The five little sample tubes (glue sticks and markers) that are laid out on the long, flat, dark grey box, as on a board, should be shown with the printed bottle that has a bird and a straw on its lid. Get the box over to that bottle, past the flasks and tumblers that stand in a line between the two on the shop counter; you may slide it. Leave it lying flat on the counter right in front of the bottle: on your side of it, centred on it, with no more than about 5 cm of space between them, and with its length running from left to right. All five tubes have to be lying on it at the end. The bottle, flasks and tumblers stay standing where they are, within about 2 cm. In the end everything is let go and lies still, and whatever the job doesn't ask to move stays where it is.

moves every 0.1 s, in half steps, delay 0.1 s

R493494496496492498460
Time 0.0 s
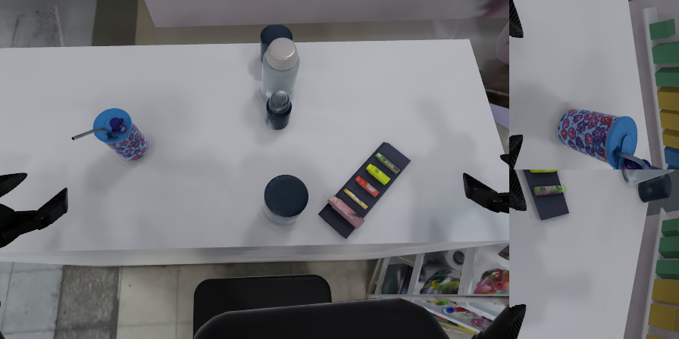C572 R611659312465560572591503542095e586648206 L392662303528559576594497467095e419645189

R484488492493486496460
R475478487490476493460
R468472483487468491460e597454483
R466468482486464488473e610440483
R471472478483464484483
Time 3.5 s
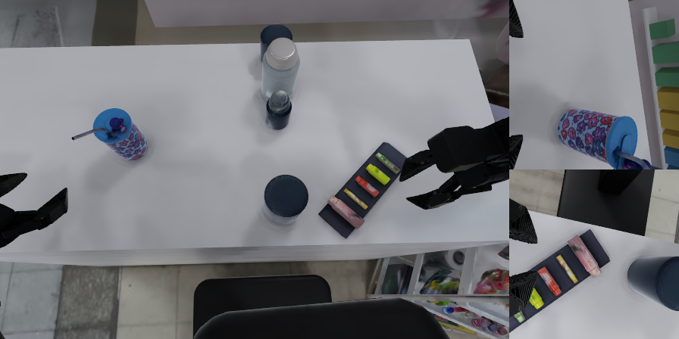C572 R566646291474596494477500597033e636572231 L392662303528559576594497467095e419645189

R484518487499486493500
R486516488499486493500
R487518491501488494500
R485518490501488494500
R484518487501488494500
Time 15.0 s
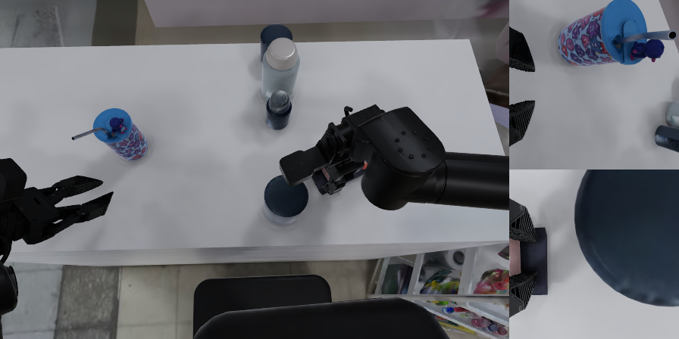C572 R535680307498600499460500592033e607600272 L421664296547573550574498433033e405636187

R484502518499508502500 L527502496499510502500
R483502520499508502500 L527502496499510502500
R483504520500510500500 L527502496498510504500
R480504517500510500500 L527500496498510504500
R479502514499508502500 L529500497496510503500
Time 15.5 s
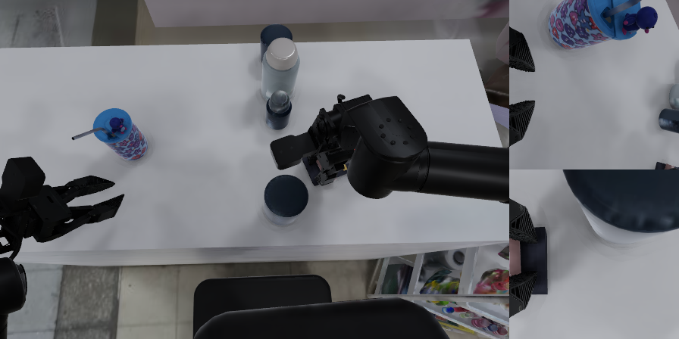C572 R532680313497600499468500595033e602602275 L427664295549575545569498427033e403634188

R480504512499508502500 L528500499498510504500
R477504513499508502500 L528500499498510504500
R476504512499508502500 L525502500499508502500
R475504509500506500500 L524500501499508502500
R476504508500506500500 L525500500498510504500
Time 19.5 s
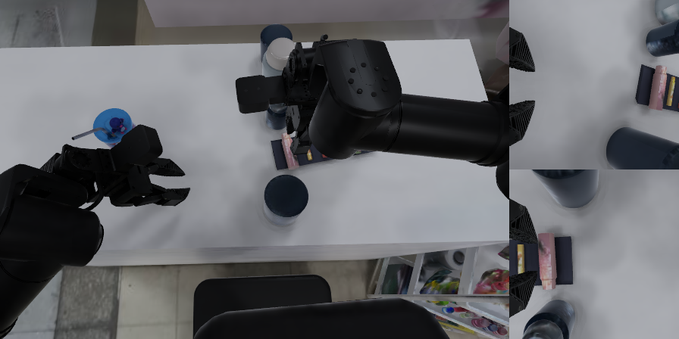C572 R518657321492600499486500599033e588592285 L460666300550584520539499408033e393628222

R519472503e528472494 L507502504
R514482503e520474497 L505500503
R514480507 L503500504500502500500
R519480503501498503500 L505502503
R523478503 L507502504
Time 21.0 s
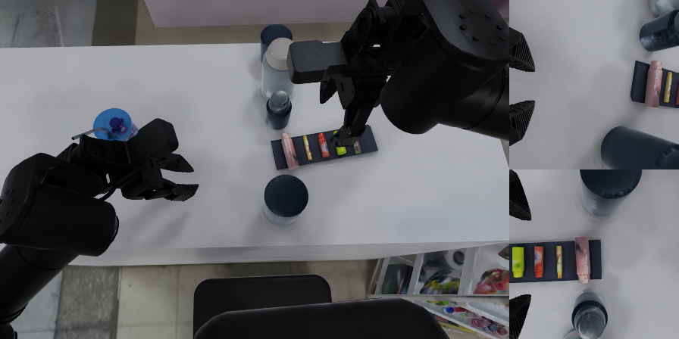C572 R532643324485599497485500599089e604582278 L465666302548586518535500406033e394628228

R523478503501502503506 L507500504
R523478503 L508500502499502502500
R521478502498498504500 L508502502
R523478503e522478484 L507502504499502502500
R526478507500502504500e523476483 L506502505
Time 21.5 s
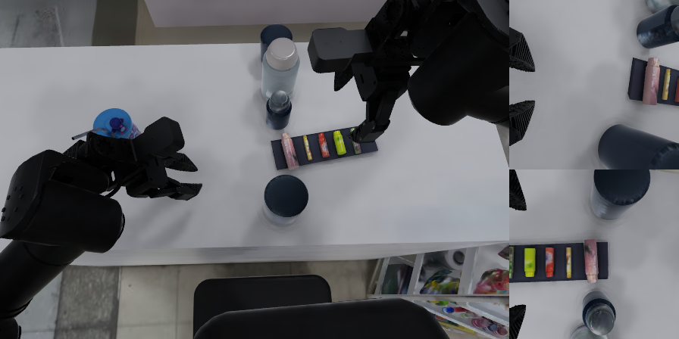C572 R538639324482598496484501599095e609580275 L467667303548586517534500406033e395628231

R527474509 L507500504500502500500
R526476507 L507500504
R519482503501500503500 L505500503
R519484503 L505500503499502502500
R521482502498500504500 L507502504
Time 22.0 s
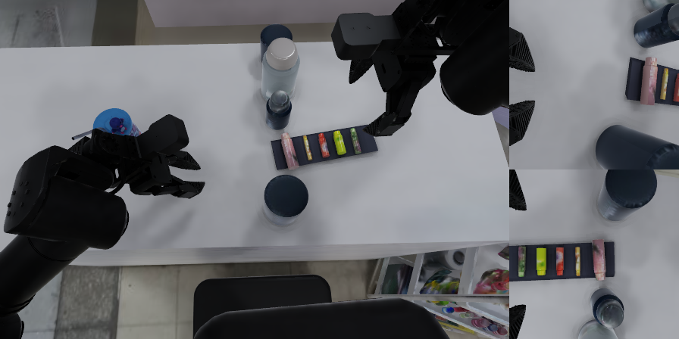C572 R543634325480598497485500599095e613576271 L468667304548586516533500405033e396628233

R521482502 L507502504499504502500
R520480506 L507500504
R516482504501500503500e512480486 L507500504e509508505
R514484503e512480486 L507500504e510508503
R518484505 L507504499
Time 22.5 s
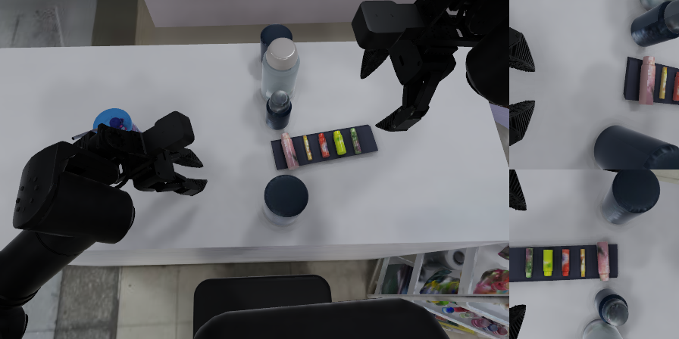C572 R547631326478598496485501599095e616575269 L470666305547587515531500405033e397628235

R514486503 L504502500500502500500
R511490501501500503500 L505502503
R511490501 L507500504
R510490503 L507500504499502502500
R509492500 L504500505
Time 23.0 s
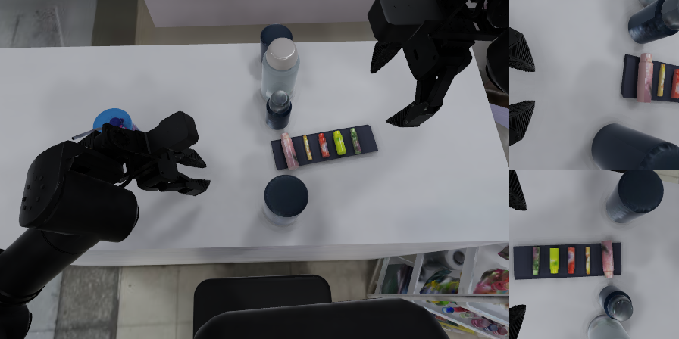C572 R550629326477597497485500599095e618573267 L471667305547587515530500405033e398628236

R506490501e504484493 L504500502
R506490501499500502500e504482493 L504502502
R509490505 L504502502
R510490503 L504500502
R509492500 L504500502500502500500
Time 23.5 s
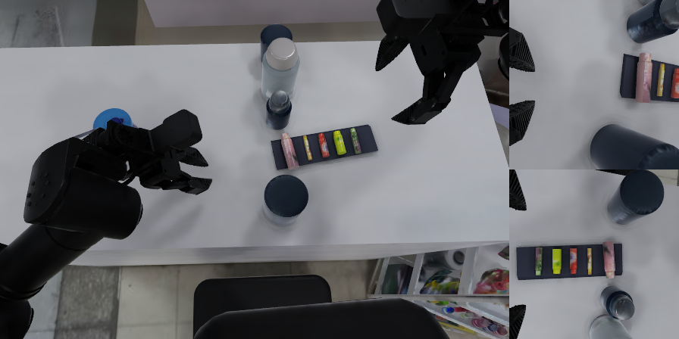C572 R552627327476597496485500599095e618571266 L472667306547587514529500404033e398628237

R504494500
R504494500 L504502502
R506494501499500502500 L504502500e512508504
R508492502 L506500501e512510504
R509492500 L507502499
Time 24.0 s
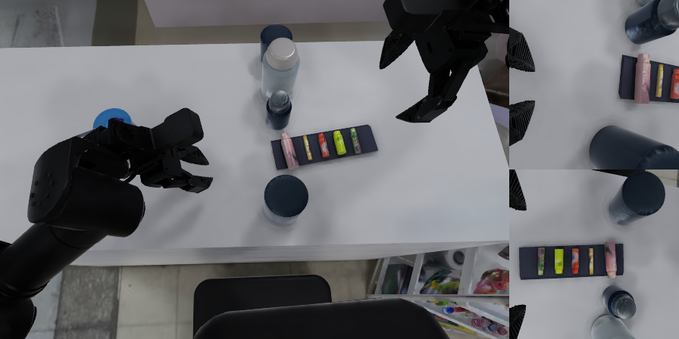C572 R553626327476597496485500599095e619570265 L472667306547587514529500404033e399628238

R504492500e504486493 L503502499499502502500
R502494501e503486495
R504494502
R500496500
hold
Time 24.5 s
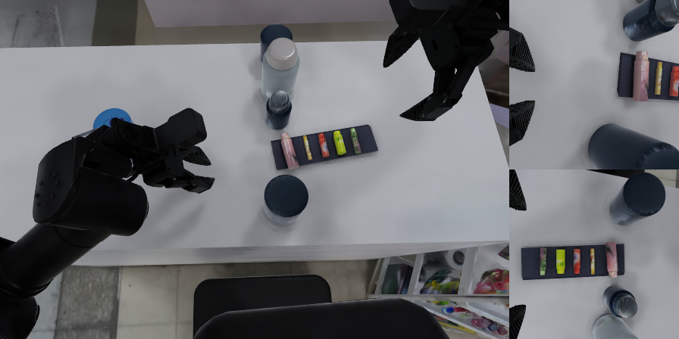C572 R554625327476597496485501599095e619569264 L473667306546588513528500404033e400629239

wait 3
L505502503
L512502507
L527504514499502502500
L539504520501504503500
L544504523500504504500
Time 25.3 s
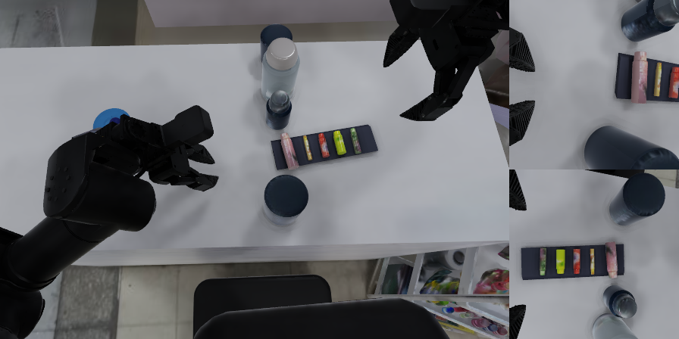C572 R554625327476597496485500599095e620569264 L477668308545588512527500404033e403629243

L544504523500504504500
L544504523
L545506521501504503500
L545506521500506504500
L545504521500506504500
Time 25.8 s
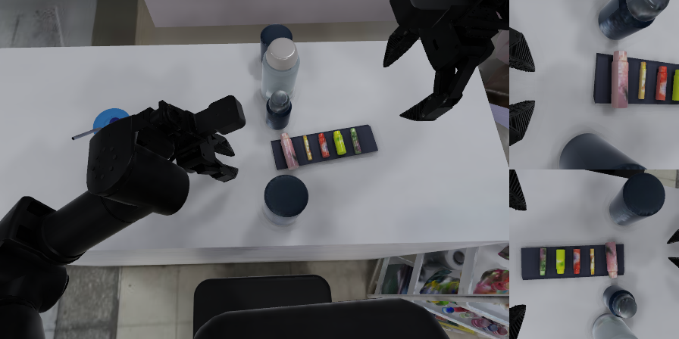C572 R554625327476597496485500599095e620569264 L486670313543590511524500403033e410628253

L546504520e544504532
L545504517499504502500e546506529
L548506512
L548504516500504504500
L547504513
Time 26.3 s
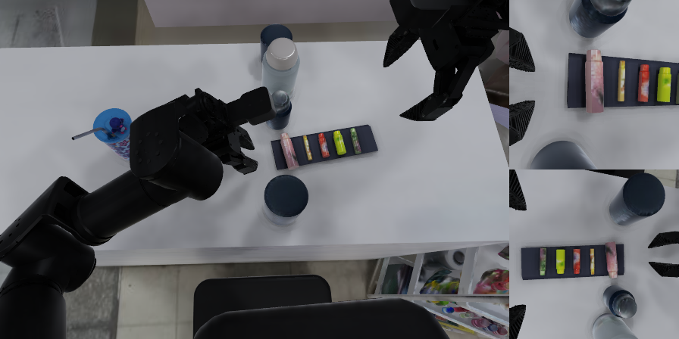C572 R554625327476597496485500599095e620569264 L497671317541591508521500402033e420628260

L543504513501504503500
L529502509
L523502508
L521502507
L521502507499502502500
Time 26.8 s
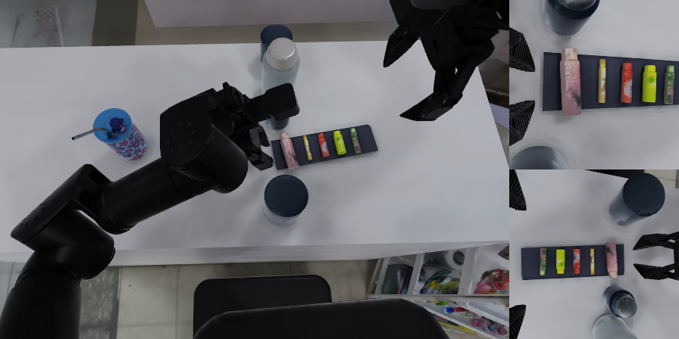C572 R554625327476597496485500599095e620569264 L506672320540592508519500402033e428627265

L518500505
L516500504
L513500500
L512500502
L512500504
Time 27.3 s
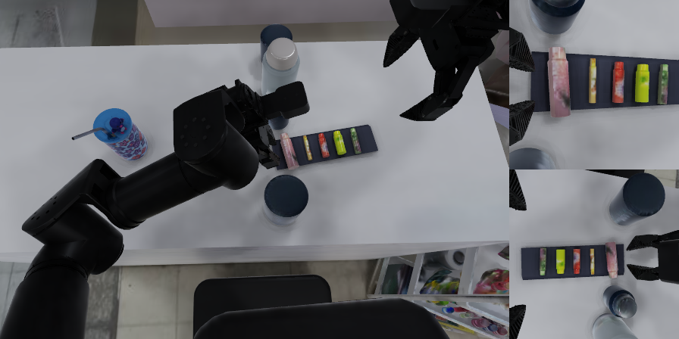C572 R554625327476597496485500599095e620569264 L509672320539592507519499402033e431627267

L512502504501502503500
L508500502
L506498501e508506497
Le505508496
L504502497
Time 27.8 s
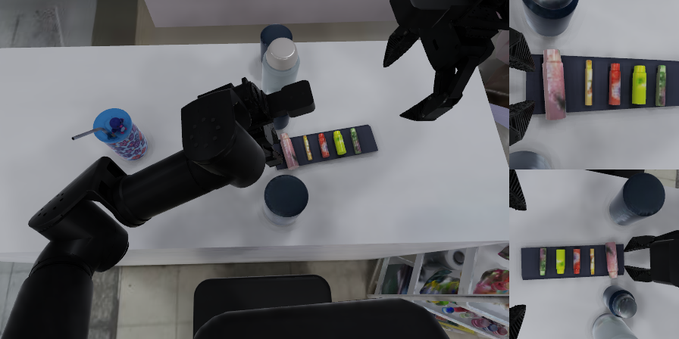C572 R554625327476597496485500599095e620569264 L510672321537593507518500402033e433626268

hold
hold
hold
hold
L503506499
L504514497
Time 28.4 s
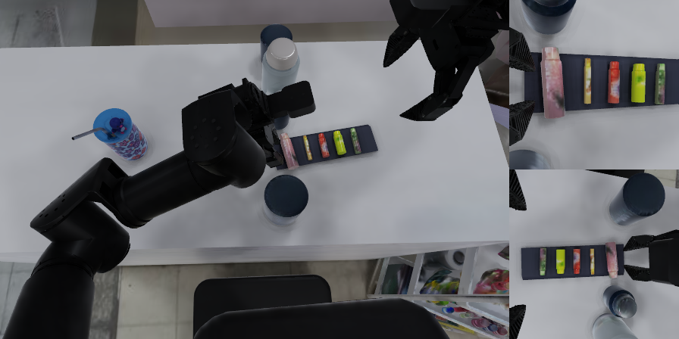C572 R554625327476597496485500599095e620569264 L510673321538592507518500402033e433627267

L504518497
L504520500
L506518501
L507518499
L504510500
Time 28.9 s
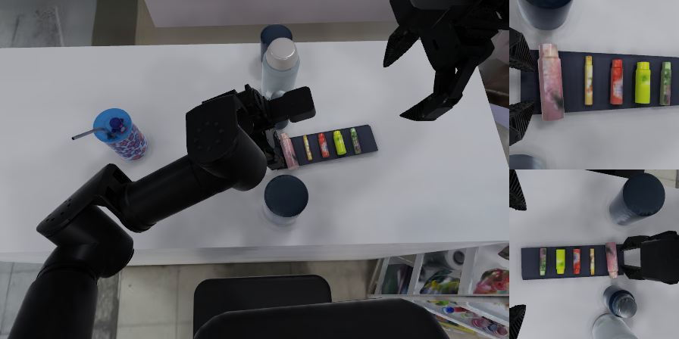C572 R554625327476597496485500599095e620569264 L512677321538592507518500402033e434629266

L504508500
L506508501
L507508499
L504508500
L502508501
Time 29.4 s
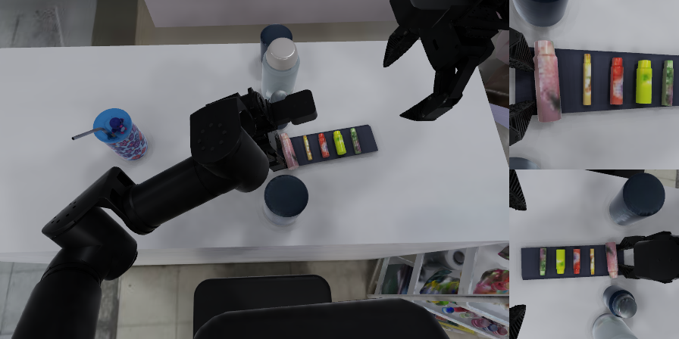C572 R554625327476597496485500599095e620569264 L513679321538592507518500402033e436631265

L500510500
L501510498e506514489
L501508498e506512489
L502508496
L502504496
